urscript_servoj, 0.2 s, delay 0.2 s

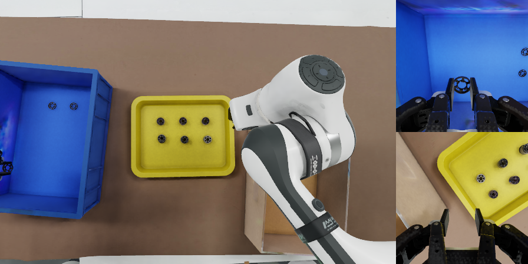R joints 28 9 -6 -104 12 108 -127, 519 -149 172, -15 12 -98, 56 83 1, 43. L joints 5 -26 -6 -138 -2 114 -79, 419 460 202, 1 2 -100, 100 -8 1, 24. Camera 457 2 862, 8 -4 -100, 0 -100 4
servoj([0.4868, 0.1549, -0.1072, -1.8131, 0.2032, 1.8865, -2.2133]) # right
rq_move(129) # right
servoj([0.0866, -0.4525, -0.1037, -2.4007, -0.0328, 1.9828, -1.3777]) # left
rq_move(187) # left

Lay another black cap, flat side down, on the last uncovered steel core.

servoj([0.4371, 0.0918, -0.1520, -1.7620, 0.1874, 1.7682, -2.1514]) # right
rq_move(130) # right
servoj([0.0071, -0.4200, -0.1519, -2.3068, -0.0637, 1.9077, -1.2910]) # left
rq_move(255) # left
